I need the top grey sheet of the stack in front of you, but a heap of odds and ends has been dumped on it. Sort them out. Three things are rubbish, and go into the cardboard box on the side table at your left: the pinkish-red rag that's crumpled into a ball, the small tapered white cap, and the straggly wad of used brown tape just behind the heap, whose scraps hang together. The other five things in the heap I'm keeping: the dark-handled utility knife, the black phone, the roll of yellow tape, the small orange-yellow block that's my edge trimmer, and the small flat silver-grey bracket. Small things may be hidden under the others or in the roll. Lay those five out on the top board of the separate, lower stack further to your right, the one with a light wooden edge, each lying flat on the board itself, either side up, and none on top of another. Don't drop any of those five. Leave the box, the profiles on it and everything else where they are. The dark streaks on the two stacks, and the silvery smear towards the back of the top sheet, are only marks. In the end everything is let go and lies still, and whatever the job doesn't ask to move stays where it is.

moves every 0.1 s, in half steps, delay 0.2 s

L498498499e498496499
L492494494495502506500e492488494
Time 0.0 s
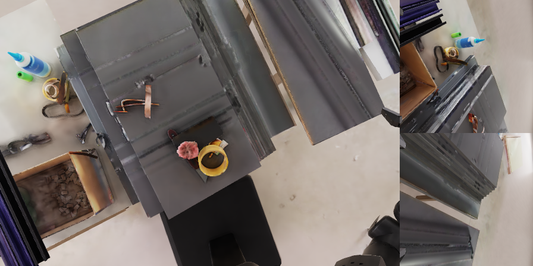C588 R625677281439558554567502574107e633686185 L372680195515558580598498482107e422682106

L484488487489502513500e483472485
L477478484486504520500e475458479
L472470484480506526500e469444478
L471464486476510530500e462428479
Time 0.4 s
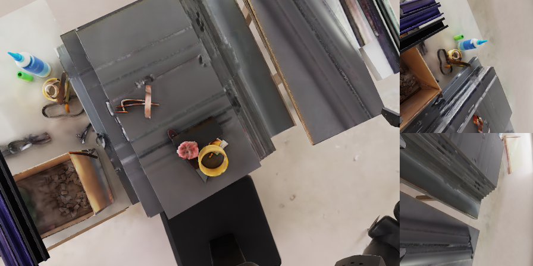C588 R625677281439558554567502574107e633686185 L370678194513563577598503481107e420678105

L476456495472514533500e457416483
L481452506468518538500e453404495
L490448524466524541500e453396508
L503450544464530540500e454390524
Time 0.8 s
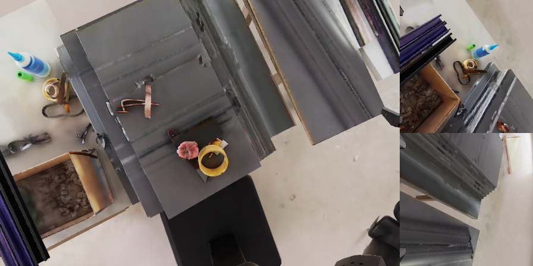C588 R625677281439558554567502574107e633686185 L365669193502576565593521471107e412663102

L518456563462534539500e455388545
L537466583462540541500e459392564
L559480601461546538500e467400584
L583500615461552534500e474412606
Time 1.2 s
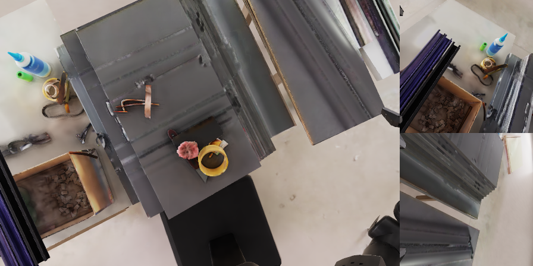C588 R625677281439558554567502574107e633686185 L366659203490588545575537446107e403642108

L606524624462556530500e484430622
L630546625464560527500e494448633
L653564619465564521500e505466641
L673582606468566515500e518488648
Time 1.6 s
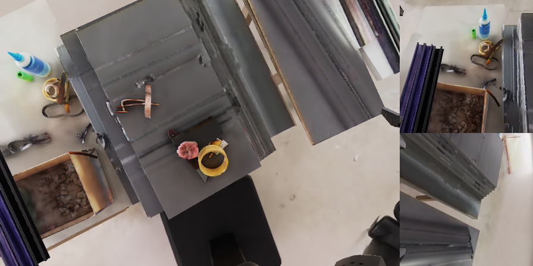C588 R625677281439558554567502574107e633686185 L384659226480594528540534415107e399626129

L687596591470564512500e529508647
L700606569470564505500e540528643
L708610548473562500500e550542632
L710606527476560495500e557554618
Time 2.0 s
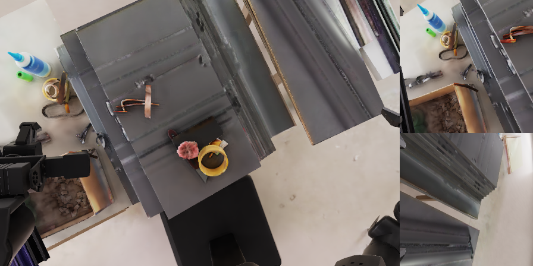C588 R625677281439558554567502574107e633686185 L419674247480596517494516401107e403624157

L706598505479556492500e563560603
L694586488482550491500e565562589
L680572476483546489500e566562573
L661558469486540488500e563560558
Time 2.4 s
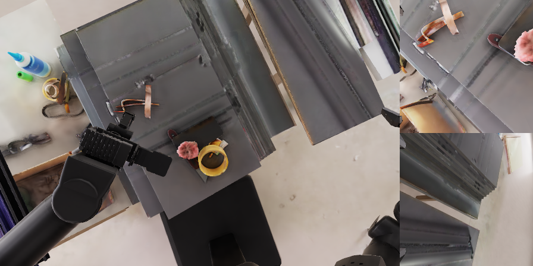C588 R625677281439558554567502574107e633686185 L460693252488599509455502411107e414633179

L638544466488532487500e555552543
L610534468490526488500e545542531
L578522474493518492500e534532521
L546512485496510496500e521520513
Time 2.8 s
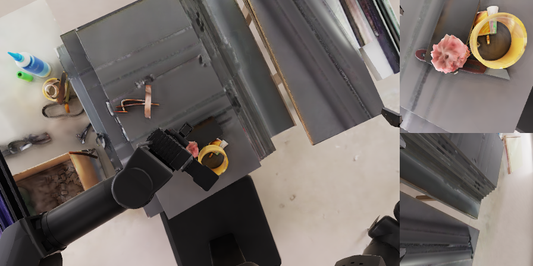C588 R625677281439558554567502574107e633686185 L490703246497600502433500426107e425643191

L519506494e509508504
L504502500
hold
hold
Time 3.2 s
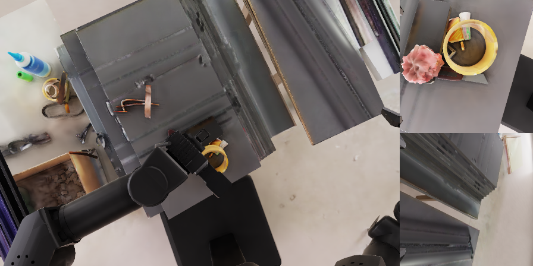C588 R625677281439558554567502574107e633686185 L498706244500600500428500430107e429647193

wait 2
L501512498500500500477
L501524498500500500477
L501532498500500500483
L500532500e501496503
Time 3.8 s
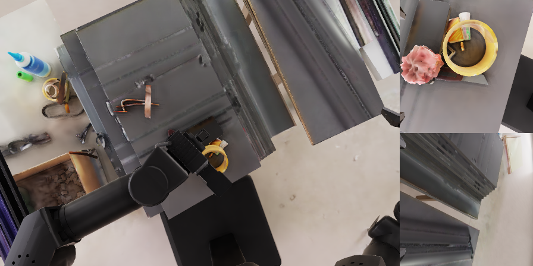C588 R625677281439558554567502574107e633686185 L498706244500600500428500431102e429647193

L500532500e501492503
L497520501
L498520499
L499526502
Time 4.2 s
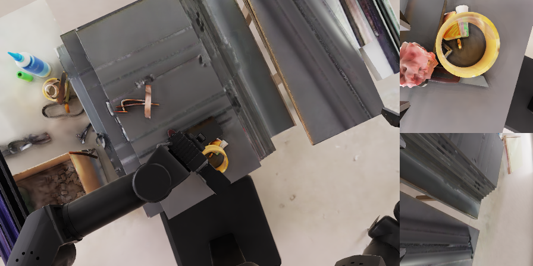C588 R625677281439558554567502574107e633686185 L498713243500600500428500431084e430648193

L500532500
L501532498
L501532498
L498524499
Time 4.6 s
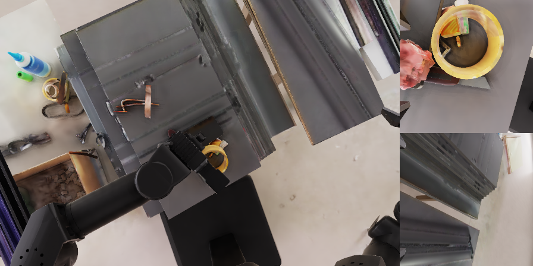C588 R625677281439558554567502574107e633686185 L498718244500600500428500430084e430650193

L498512499500500500460
L500504500500500500460
L500502500500500500460
L500502500500500500460
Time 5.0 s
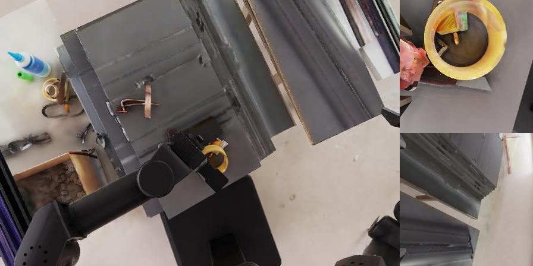C588 R625677281439558554567502574107e633686185 L498722244500600500428500431065e430651193

L500502500500500500460
L500502500500500500460
L500484500
L501464498
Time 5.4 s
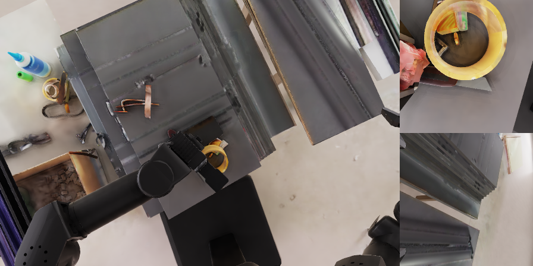C588 R625677281439558554567502574107e633686185 L498722244500600500428500430055e430651193

L494438499
L487426500503496499490
L470428496503488499490
L457436487502484501490e462454479
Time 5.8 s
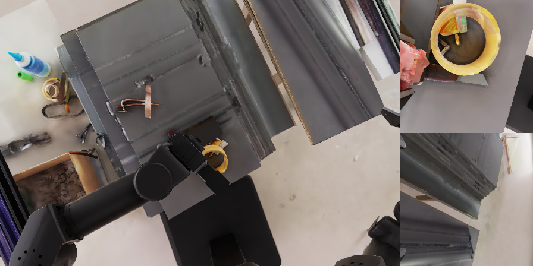C588 R625677281439558554567502574107e633686185 L498714243500600499428499430055e429648193

L470462492502490501490e476464486
L487482503
hold
hold
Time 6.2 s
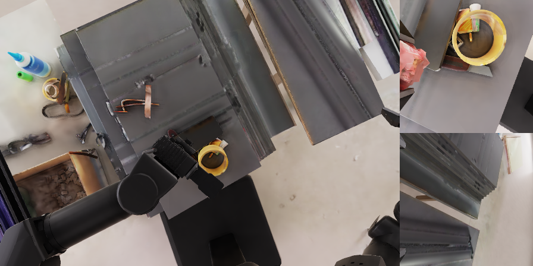C588 R625677281439558554567502574107e633686185 L492705241500600500434500425055e424642190

hold
L493500501499498497490e494502495
L473510500497492492490e479514479
L442524500494486486490e460530455
L409538495489478481490e445542430
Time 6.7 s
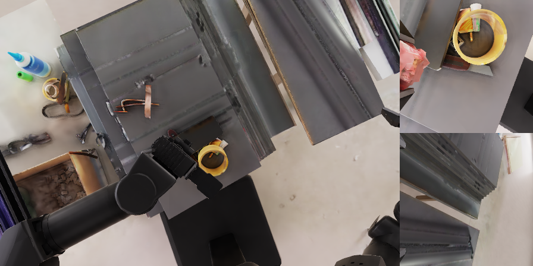C588 R625677281439558554567502574107e633686185 L491705241501600500435501424055e422643188

L377550486488472479490e437546408
L352560469488468479490e432542385
L327564447489462481490e435532367
L314562425490460484490e443518355
